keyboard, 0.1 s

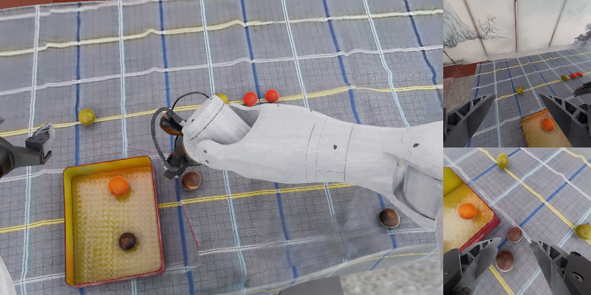R -81 837 350, -33 91 26, 61 -1 79, 56. L -332 663 331, 11 59 80, 99 1 -14, 79. Camera 901, 0 92 40, 100 0 0

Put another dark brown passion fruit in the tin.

R> r1
